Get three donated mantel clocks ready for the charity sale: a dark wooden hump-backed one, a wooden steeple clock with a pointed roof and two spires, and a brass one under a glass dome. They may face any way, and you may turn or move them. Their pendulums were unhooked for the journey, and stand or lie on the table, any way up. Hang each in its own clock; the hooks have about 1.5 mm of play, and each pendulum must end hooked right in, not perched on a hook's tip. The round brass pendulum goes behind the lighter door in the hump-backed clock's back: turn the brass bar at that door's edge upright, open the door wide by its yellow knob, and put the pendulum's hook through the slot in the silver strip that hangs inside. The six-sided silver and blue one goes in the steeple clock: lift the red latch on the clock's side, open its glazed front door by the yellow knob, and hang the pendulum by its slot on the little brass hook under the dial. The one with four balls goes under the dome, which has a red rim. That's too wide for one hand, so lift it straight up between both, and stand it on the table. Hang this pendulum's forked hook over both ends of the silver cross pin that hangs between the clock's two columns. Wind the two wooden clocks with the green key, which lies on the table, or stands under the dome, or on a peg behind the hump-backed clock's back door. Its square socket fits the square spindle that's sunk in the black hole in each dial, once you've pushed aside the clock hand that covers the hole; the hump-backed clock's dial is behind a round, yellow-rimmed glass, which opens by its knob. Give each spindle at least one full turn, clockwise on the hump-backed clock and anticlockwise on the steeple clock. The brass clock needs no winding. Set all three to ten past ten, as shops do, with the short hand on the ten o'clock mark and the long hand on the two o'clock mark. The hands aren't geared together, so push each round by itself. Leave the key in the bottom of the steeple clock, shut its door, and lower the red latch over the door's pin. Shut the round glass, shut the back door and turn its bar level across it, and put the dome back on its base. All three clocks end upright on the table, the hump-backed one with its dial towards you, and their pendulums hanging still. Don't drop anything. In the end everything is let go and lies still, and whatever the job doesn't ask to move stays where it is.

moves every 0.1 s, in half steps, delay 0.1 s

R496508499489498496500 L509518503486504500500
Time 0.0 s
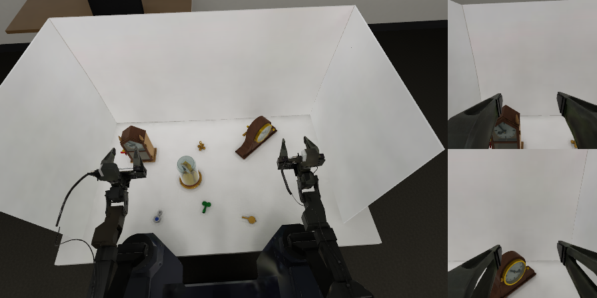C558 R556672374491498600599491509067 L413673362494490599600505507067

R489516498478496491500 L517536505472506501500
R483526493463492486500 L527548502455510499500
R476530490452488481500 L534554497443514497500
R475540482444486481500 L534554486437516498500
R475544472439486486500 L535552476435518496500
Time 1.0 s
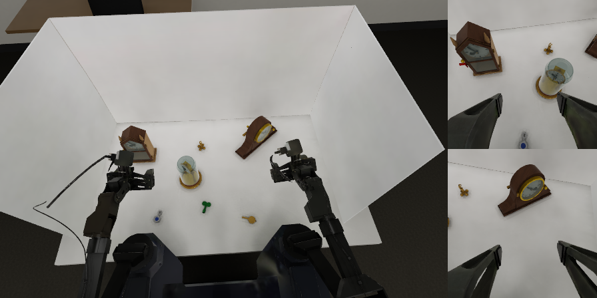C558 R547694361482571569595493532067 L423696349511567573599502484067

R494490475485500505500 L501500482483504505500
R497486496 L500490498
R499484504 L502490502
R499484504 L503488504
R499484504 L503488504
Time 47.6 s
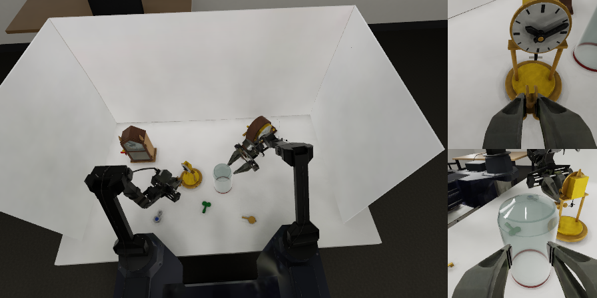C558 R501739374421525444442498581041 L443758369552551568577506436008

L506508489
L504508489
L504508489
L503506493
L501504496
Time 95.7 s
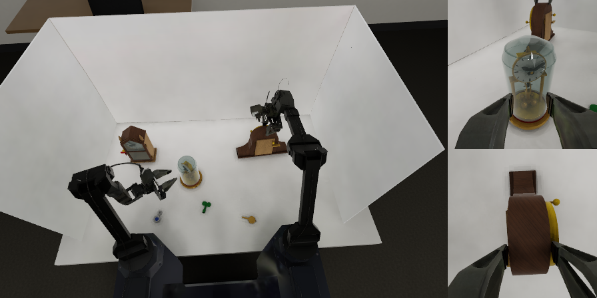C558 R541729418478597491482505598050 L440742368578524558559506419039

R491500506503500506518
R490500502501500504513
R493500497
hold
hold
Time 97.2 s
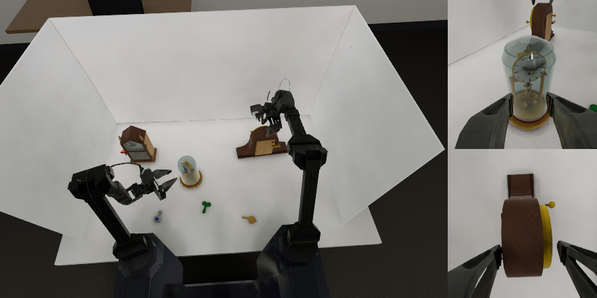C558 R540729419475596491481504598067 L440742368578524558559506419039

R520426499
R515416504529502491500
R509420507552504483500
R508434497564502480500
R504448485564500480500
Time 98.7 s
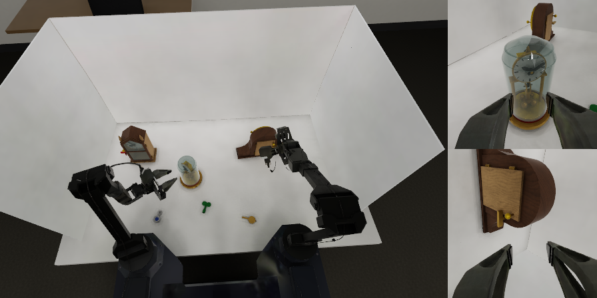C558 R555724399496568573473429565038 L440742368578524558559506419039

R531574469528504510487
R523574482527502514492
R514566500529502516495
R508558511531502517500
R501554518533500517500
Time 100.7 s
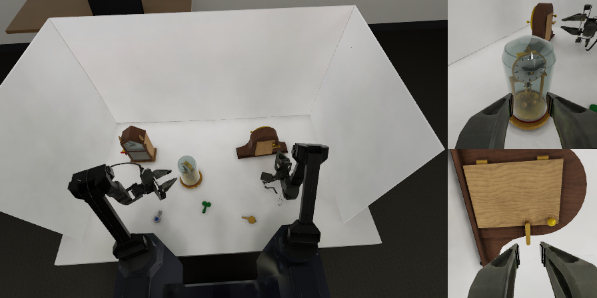C558 R557750403488504599496400504023 L440742368578524558559506419039

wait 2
R500500512500498502500
R498498527
R501498532
R502494534
R502492524
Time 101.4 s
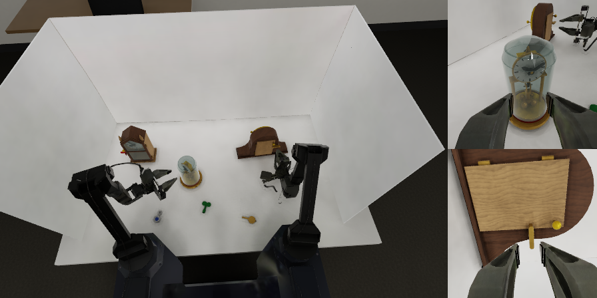C558 R556751406487506599496400505023 L440742368578524558559506419039

R500490522
R500488524
R498486527
R498486527
R498484527
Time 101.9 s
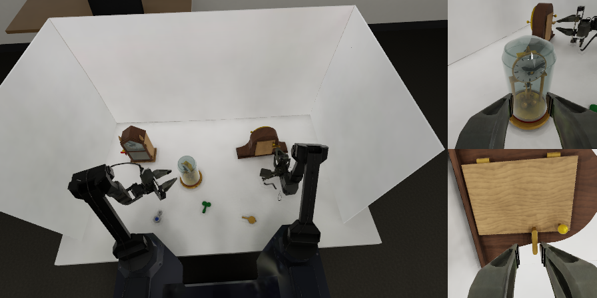C558 R556752409487507599496400506023 L440742368578524558559506419039

R500484522504500499484
R501484516504500501484
R500484512506500501493
R504482512506500501500
R504482510
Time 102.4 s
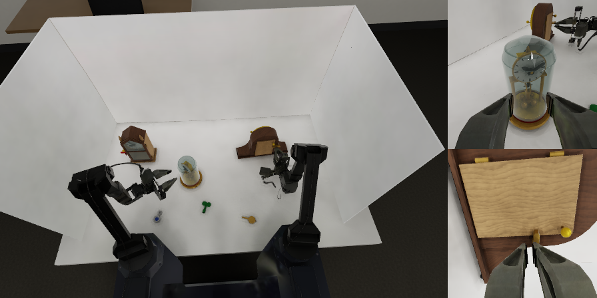C558 R556752411487507599496400506004 L440742368578524558559506419039

R502484510
R504486510501502530500
R503486508495502559500
R503488506494500576500
R503490504492500578500
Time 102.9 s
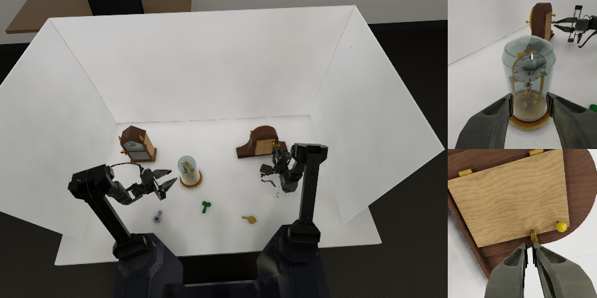C558 R555750411486506599521403509004 L440742368578524558559506419039

R505492503492502578500
R505492503492502578500
R505492503492502578500
R504492501492502578500
R507492503492502578500
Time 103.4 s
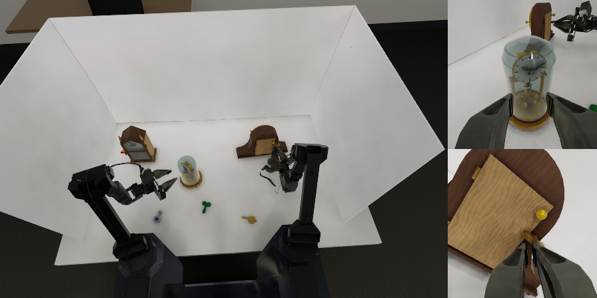C558 R555748412484505599575436515004 L440742368578524558559506419039

R507492503492502578500
R507494503492502578500
R507494503492502578500
R506496501496502547516
R506498501499502516516
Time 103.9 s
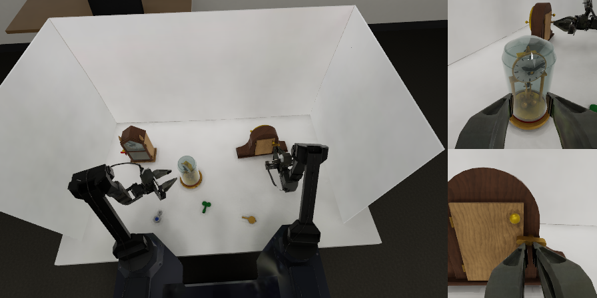C558 R556746412483503599598493517007 L440742368578524558559506419039

R506498501500502502509
R504498501
R504498501
R504498501
R504498501
R502498502
R502498502
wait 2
R505498481
R506498461
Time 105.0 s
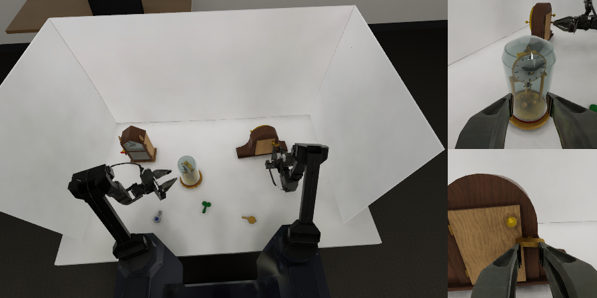C558 R557746412484502599599498516019 L440742368578524558559506419039

R510494450500502488500
R512492449500504476500
R510486462500504460500
R506484473500504449500
R499484480499504445500
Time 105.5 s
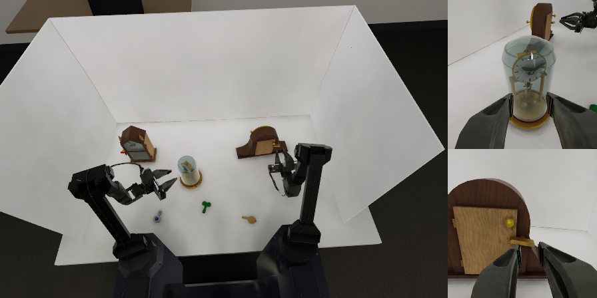C558 R560742405487500599597479513019 L440742368578524558559506419039

R491490481497504446500
R481494483495502446505
R473496484493498446505
R471500484491498447505
R471502484491498447500
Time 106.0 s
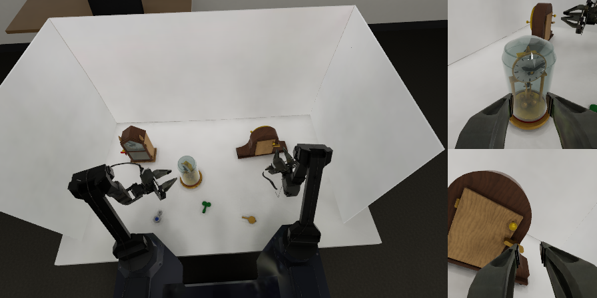C558 R558739404491503600578438509024 L440742368578524558559506419039

R467504483491498447500
R469506483491498447500
R469506485491498447500
R471506484491498445500
R477506483493500444500
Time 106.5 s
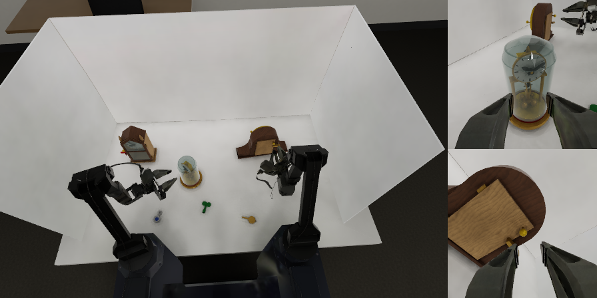C558 R553739403494508599544411510026 L440742368578524558559506419039

R481508483493502444500
R489506482493506442500
R495506483490510441500
R497508484492506463500
R496512487493502485500
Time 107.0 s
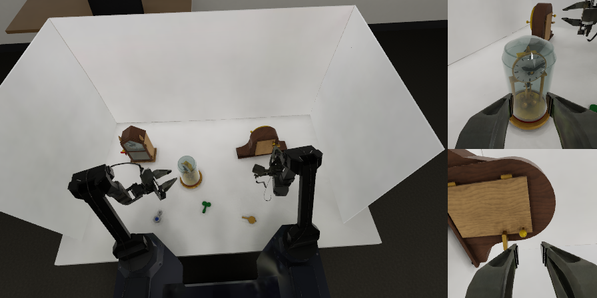C558 R551739402503511599501401511026 L440742368578524558559506419039

R498512488
R494512489
R494512489
R494512489
R494510491
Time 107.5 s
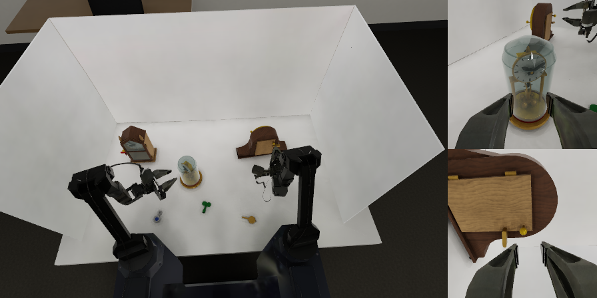C558 R552739402505511599497401511026 L440742368578524558559506419039

R495508495
R497506496
R498504498
R500504498
R500506498
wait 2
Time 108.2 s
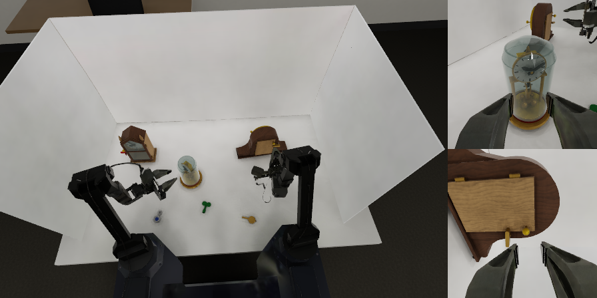C558 R551740401504513599497401513026 L440742368578524558559506419039

hold
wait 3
R503502520
R504502536500498502500
R505502544
R509500541
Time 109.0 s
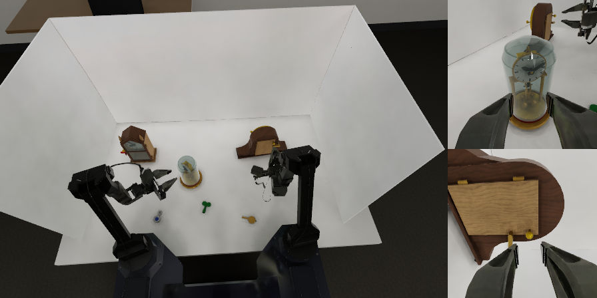C558 R550741403503514599497401514026 L440742368578524558559506419039

R506498538502500500500
R507500533
R509496529
R508494525
R506496523
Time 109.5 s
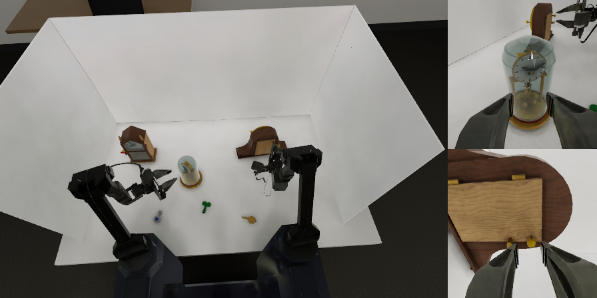C558 R551742408502514599497401514026 L440742368578524558559506419039

R506496525
R506496525
R507494521
R507494515
R506492511504500497481
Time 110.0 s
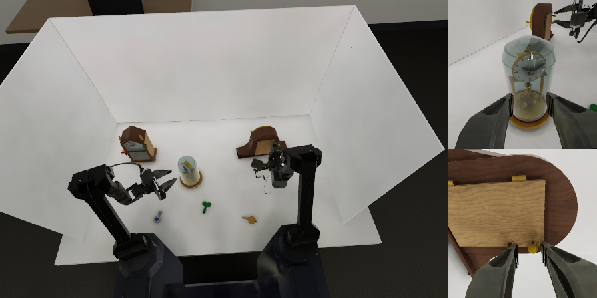C558 R551743411502514599497401514026 L440742368578524558559506419039

R508492511502500500482
R508494509502500500491
R508498509
R507498507
R507500507
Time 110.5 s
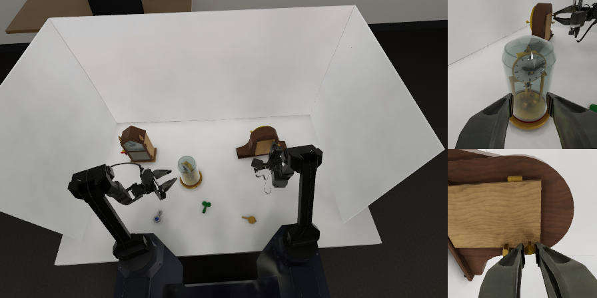C558 R551742412501513599497401513011 L440742368578524558559506419039

R507500507
R507498507
R507502507
R507502507
R507498507
R507500507
R507500507
R507498507
R507500507
R507500507
R507502493498506500500
R509500482500512500500
R506500461500520500500
R499500443500524500500
R484500438498526500500
R472498440500528500500
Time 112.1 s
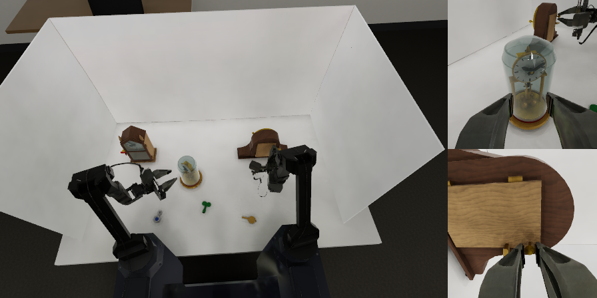C558 R551742406512512598498401513011 L440742368578524558559506419039

R456498442500526500500
R445498448500526500500
R437498460500524500500
R430498471500524500500
R422498484500524502500
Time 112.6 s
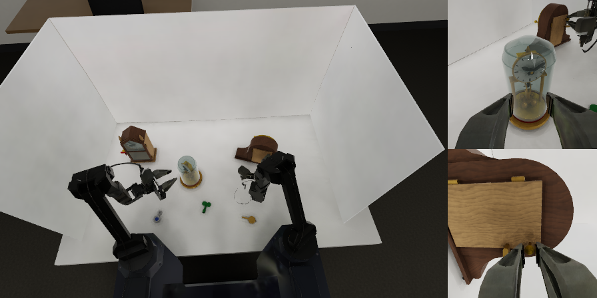C558 R543742394534513593499401514011 L440742368578524558559506419039

R418498491501524504500
R439498500503514504500
R442498507503512504500
R445498513503514504500
R437498514501512504500
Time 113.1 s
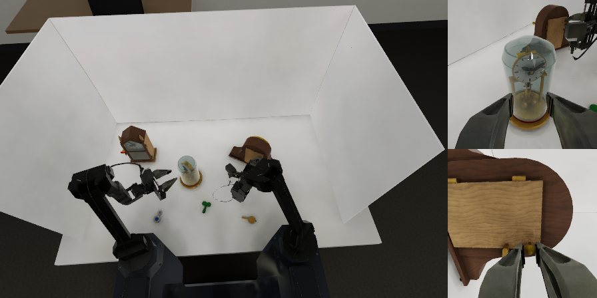C558 R534742393550512586500401513011 L440742368578524558559506419039

R445498509
R454498514501502506500
R458498519503502506500
R459496521503502506500
R460496519503500504500
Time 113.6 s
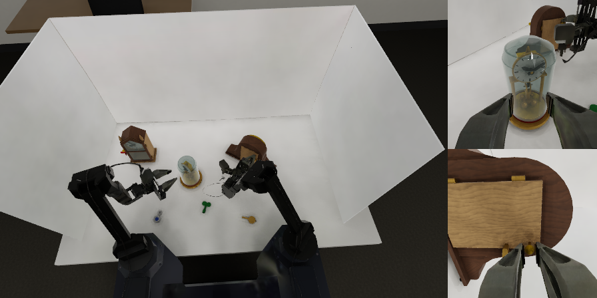C558 R528742395556511582501401513011 L440742368578524558559506419039

R462498518501500504500
R464498518501500504500
R462498518501500504500
R466498516
R470498513501498506522
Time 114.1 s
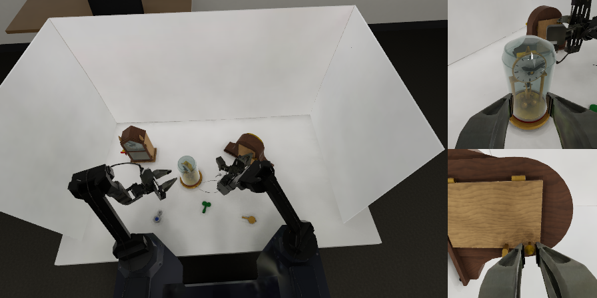C558 R525742397560511579501401513011 L440742368578524558559506419039

R473498510503496506522
R479496507503496504515
R487494506
R489492508
R491494508
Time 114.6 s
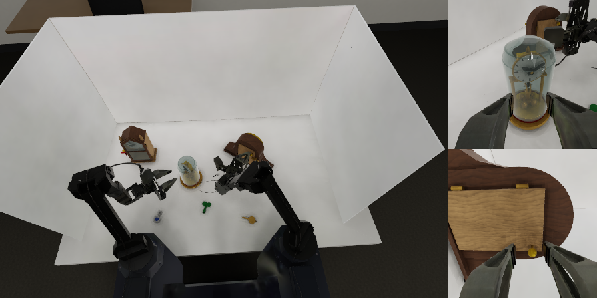C558 R523742398559512580502401513032 L440742368578524558559506419039

R495494505
R498496502
R498496502
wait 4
R498502486
R496506474502498500500
R507518468506496497495
R519526469507496495495
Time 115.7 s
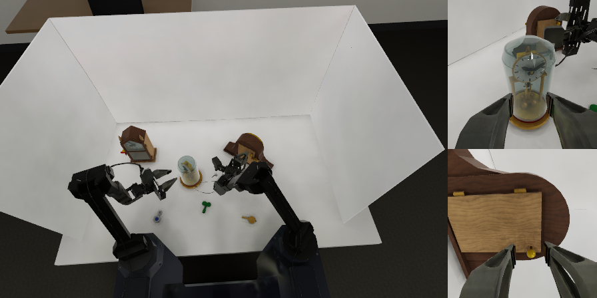C558 R521742397558511581504401511032 L440742368578524558559506419039

R530532475505498493500
R521526482501498494500
R522522484501498492495
R522522484501500494495
R522524484501500494500
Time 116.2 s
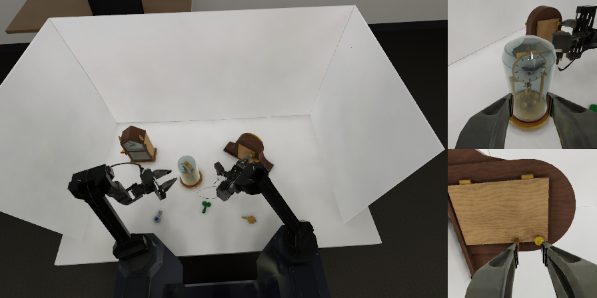C558 R523745394556507582502400507025 L440742368578524558559506419039

R522522484501500494500
R521522482501498494500
R522522484501498494500
R520520485499500494500
R516516487
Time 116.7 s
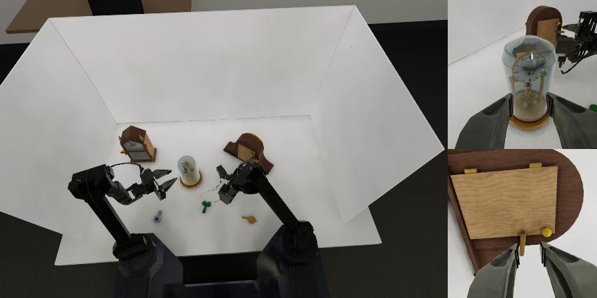C558 R525748392555504583501400505023 L440742368578524558559506419039

R513512490
R515510490
R513510490
R509508494
R505506495
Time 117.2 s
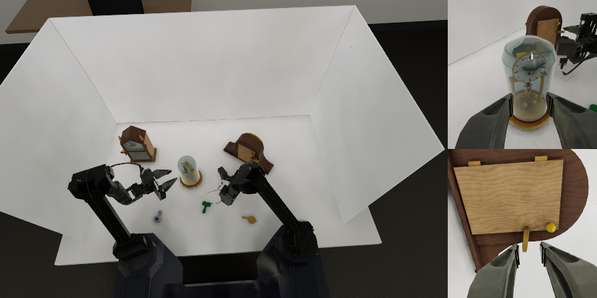C558 R527749391555504583499400505023 L440742368578524558559506419039

R504502497
hold
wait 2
R505500507
R510500515
R513502520
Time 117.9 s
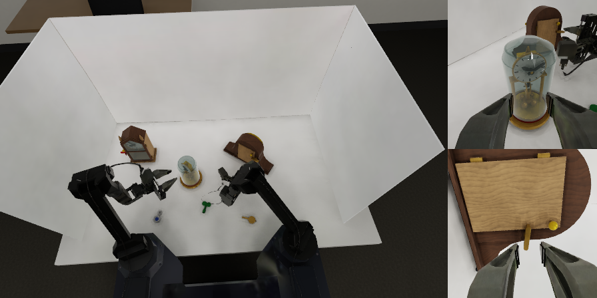C558 R527749391555504583499400505023 L440742368578524558559506419039

R515502520
R511502516
R508502515
R509500517
R511502518
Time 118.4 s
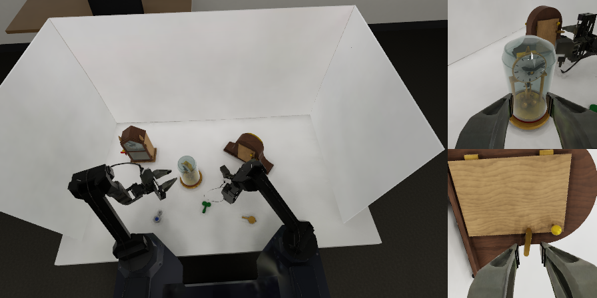C558 R529749394555503583498400505023 L440742368578524558559506419039

R510502515
R506500509
R501500506
R501500506
R501500506
R501500506
R501500504
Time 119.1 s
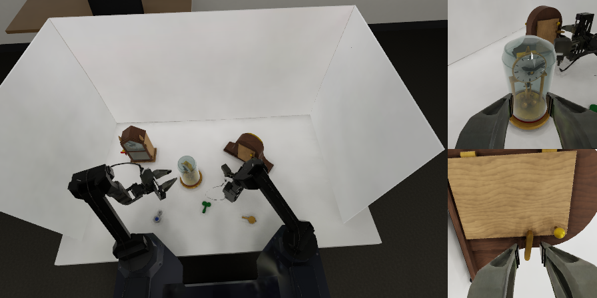C558 R531750395555504583498400505023 L440742368578524558559506419039

R499498504
hold
hold
hold
hold
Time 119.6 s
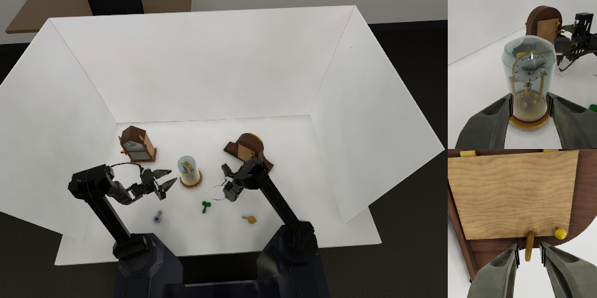C558 R531750396556504583498400506023 L440742368578524558559506419039

hold
R500498500500500500485
R500500500500500500485
R500500500500500500493
hold
hold
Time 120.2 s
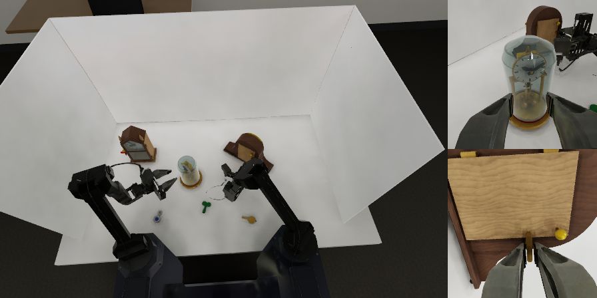C558 R531750396556504583498400506007 L440742368578524558559506419039

hold
R498498500516500522500
R500498500531500544500
R500500500540500556500
R500498500542500558500
R502498500542500558500
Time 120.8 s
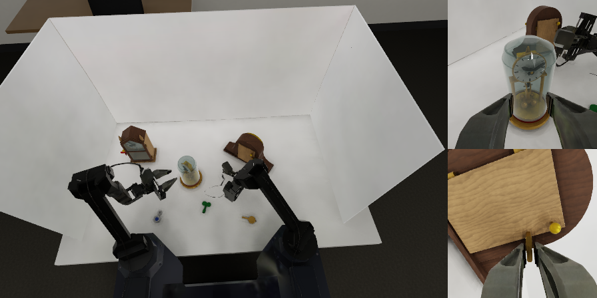C558 R531749396555504583525404488008 L440742368578524558559506419039

R500498500542500558500
R500498500542500558500
R502498500542500556500
R500498498542500558500
R502498498542500558500
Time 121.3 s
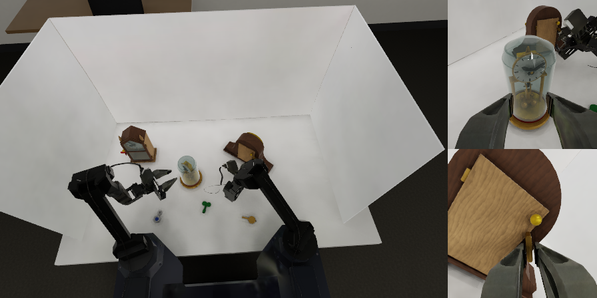C558 R531747396554503584565434461008 L440742368578524558559506419039

R502498498540500556500
R504500497540500556500
R503500495540500556500
R503500495540500556500
R506500497526500534500
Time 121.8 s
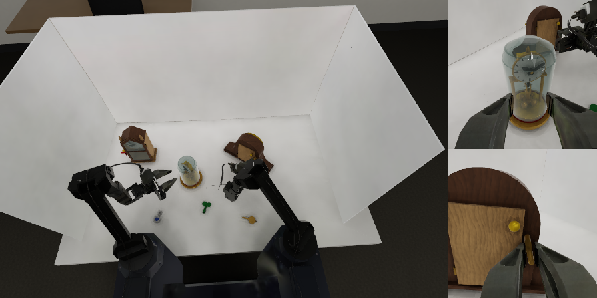C558 R531745396553502585584487447008 L440742368578524558559506419039

R506502497510500513500
R503502495502500500512
R503502495500500498512
R503502495498500498507
R504504497
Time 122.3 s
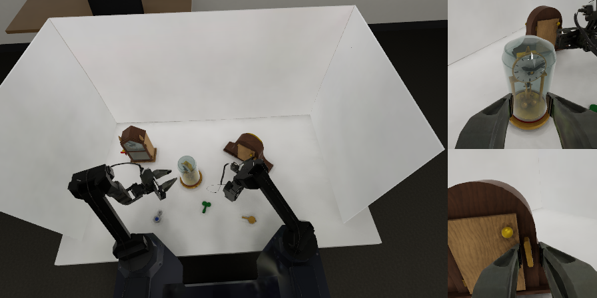C558 R532745395554501584584500446018 L440742368578524558559506419039

R504504497
R504502497
R502504498
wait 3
R489500484
R476500465
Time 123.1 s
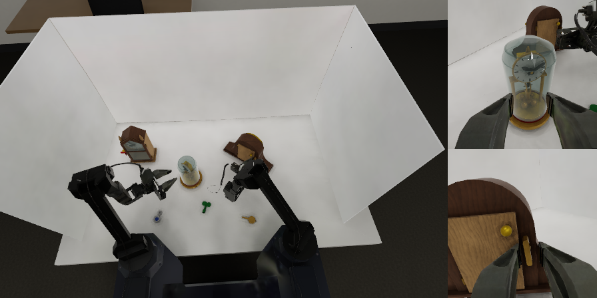C558 R532745395554501584584499446019 L440742368578524558559506419039

R461482462496492501500
R452462467492486503500
R453430483487476508500
R454410493484470511500
R455400497482460513500
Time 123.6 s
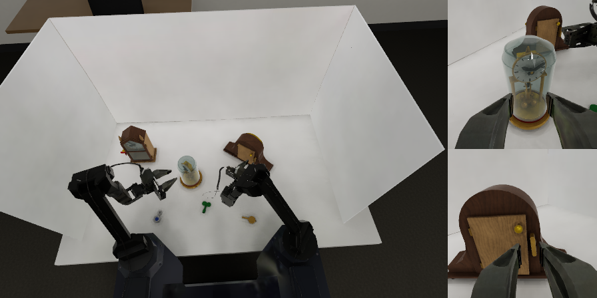C558 R524738389545508589589498455019 L440742368578524558559506419039

R457400495480454513500
R457406487480448513500
R456410481482446513500
R455418475484440515508
R455422471486436516508
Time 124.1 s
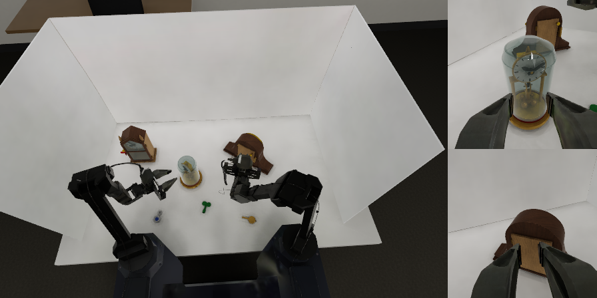C558 R515718387509526596599503489021 L440742368578524558559506419039

R458428466486436514511
R459434460485434510508
R463446457485436507511
R467456457484440503508
R477472461481448493511
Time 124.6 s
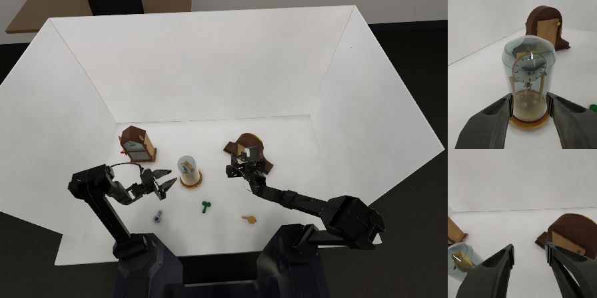C558 R505704378461536585592515536038 L440742368578524558559506419039

R484482466478452487508
R499488480473460482511
R507486493470466479508
R526492508465474471511
R540494520464480465508
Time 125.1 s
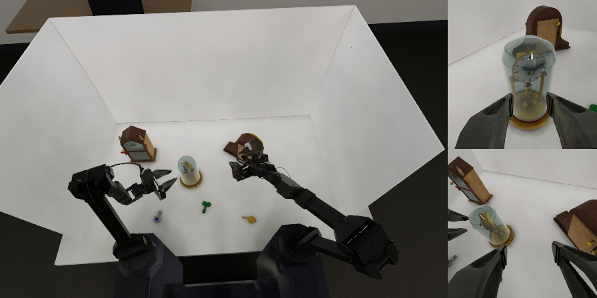C558 R505703370443557559578517560055 L440742368578524558559506419039

R557500539459486458510
R569502554454490453507
R577502575455492450500
R577504587457490448500
R563510601462486452500
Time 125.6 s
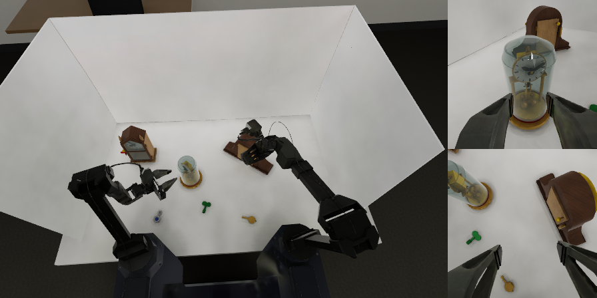C558 R519707378464589529576511564066 L440742368578524558559506419039

R548516608466480455500
R525532614472472462500
R504542615476464465500
R481550606483462472500
R466554593489460480500
